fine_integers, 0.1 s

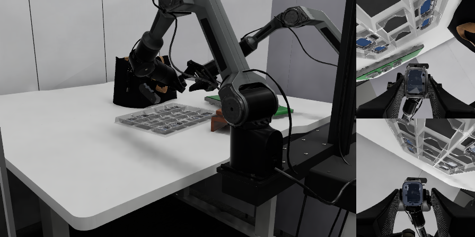R 449 26 121, 14 93 -34, -87 -5 -50, 49. L 449 65 127, 25 -89 -38, 87 3 50, 37. Camera -343 810 302, 70 -66 -27, -68 -73 0
44934,2591,12087,-16380,10793,5774,4907,44929,6481,12729,15992,11884,-4786,3656

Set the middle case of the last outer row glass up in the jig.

45511,4146,11778,-16288,10932,5757,4962,44932,6488,12729,15991,11885,-4785,3058
